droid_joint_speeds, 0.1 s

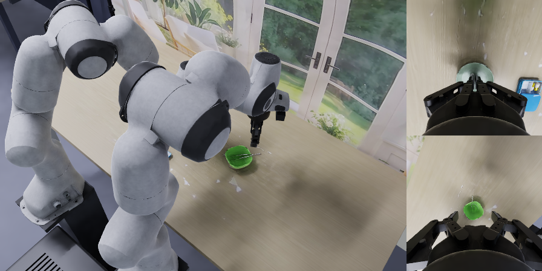R joints -75 8 74 -135 -11 137 21, 502 -230 176, 0 1 -100, -85 -52 0, 85. L joints -41 25 17 -132 -17 156 32, 482 27 29, 1 0 -100, -100 -6 -1, 3. Camera -221 -588 1122, 50 40 -77, 62 -78 0

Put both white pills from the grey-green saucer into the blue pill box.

[0.00, 0.00, 0.00, 0.00, 0.00, 0.00, 0.00, 0.00, -0.01, 0.04, 0.00, 0.00, -0.01, 0.14, -0.01, 0.71]
